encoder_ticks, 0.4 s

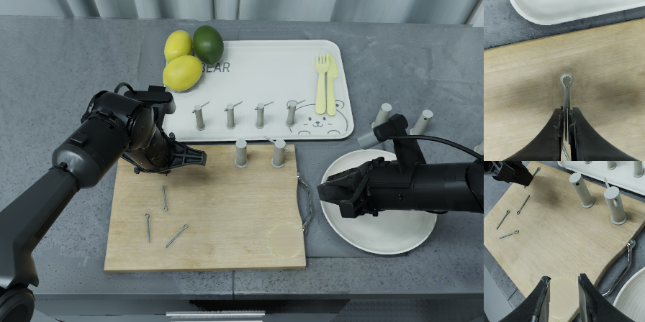R joints 8 79 -59 56 58 -54, 297 -105 143, 29 73 -62, 67 -62 -42, 19. L joints -21 100 -82 -1 59 -13, 377 154 61, 26 -9 -96, -14 -99 5, 3. Camera 5 11 705, 51 2 -86, 3 -100 -1
2137,2951,1380,2680,2709,1432,19,1814,3182,1118,2041,2723,1895,3

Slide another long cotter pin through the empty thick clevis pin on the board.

2167,3007,1343,2746,2767,1475,19,1784,3142,1144,2003,2657,2120,0
